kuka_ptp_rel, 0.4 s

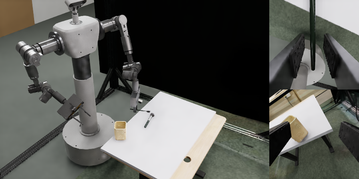R joints 80 -100 -68 -123 37 57 -14, 432 -312 164, 89 19 -41, -1 -89 -45, 67. L joints -117 -99 146 -84 -18 105 -92, 469 134 6, 1 0 -100, 53 -84 0, 26. Torso joints 188. Base. Camera 1602 -1059 1326, -57 60 -56, 72 69 0

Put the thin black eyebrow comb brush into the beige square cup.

R: GRIP(67.0)
L: PTP_REL {A1 0.00, A2 0.00, A3 0.02, A4 0.22, A5 0.02, A6 -0.27, A7 -0.01}
L: GRIP(0.0)
